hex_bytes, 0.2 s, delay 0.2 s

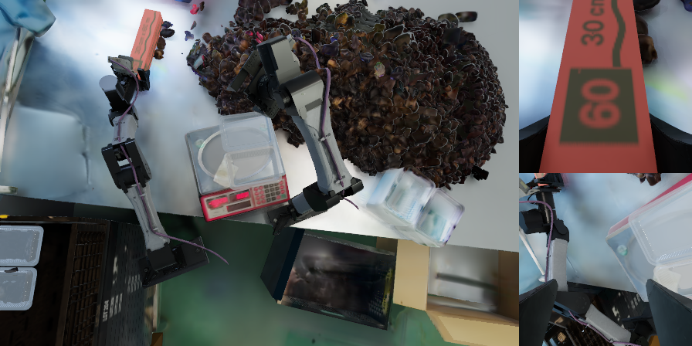R 22 716 350, -37 81 45, 76 54 -35, 87. L -365 1052 604, 18 18 97, 98 -2 -18, 60. Camera 1070, 8 98 20, 100 -9 0

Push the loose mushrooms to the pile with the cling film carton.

80080080080080080000080A8778227987FA81AC67
